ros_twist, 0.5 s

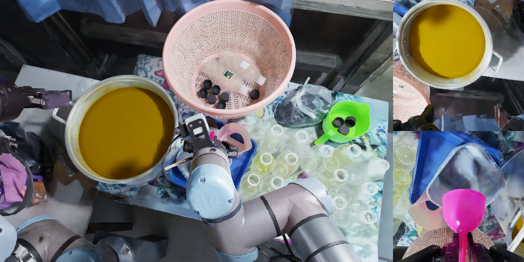R 383 45 225, 52 14 -84, -6 99 13, 14. L 373 376 432, 51 1 -86, -4 100 0, 88. Camera 190 -30 928, 29 16 -95, 19 -98 -10

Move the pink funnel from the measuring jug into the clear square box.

right_twist: {linear: {x: 0.000, y: 0.000, z: -0.163}, angular: {x: 0.00, y: 0.00, z: -0.01}}
right_gripper: {position: 0.000}
left_twist: {linear: {x: 0.000, y: 0.000, z: 0.000}, angular: {x: 0.00, y: 0.00, z: 0.00}}
left_gripper: {position: 0.088}
